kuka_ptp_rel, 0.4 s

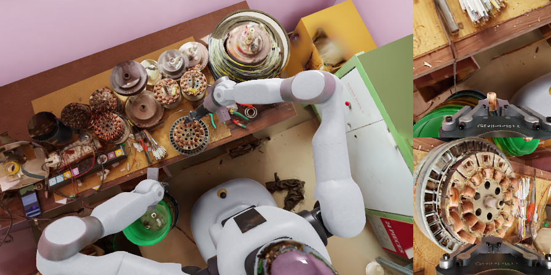R joints 27 70 -108 78 -17 24 4, 513 29 497, 6 65 -76, -2 76 65, 0. L joints -35 -43 128 -114 -120 17 -26, 316 250 415, 9 -4 -99, -46 -89 0, 12. Camera 231 59 1735, 14 -7 -99, -44 -90 0

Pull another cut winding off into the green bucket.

L: PTP_REL {A1 6.06, A2 9.01, A3 9.40, A4 3.42, A5 8.09, A6 -0.94, A7 3.76}
L: GRIP(0.0)
